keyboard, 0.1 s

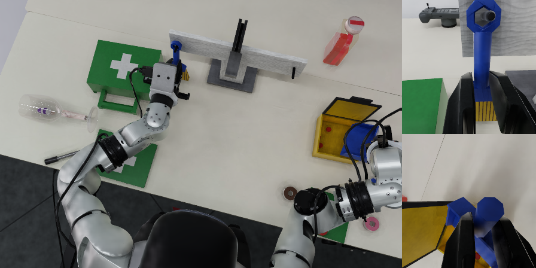R 393 825 198, 36 82 45, 19 41 -89, 14. L -59 823 386, 24 24 94, 97 -1 -24, 14. Camera 940, 0 97 26, 100 0 0

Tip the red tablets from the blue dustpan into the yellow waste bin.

R> x14 L> x14
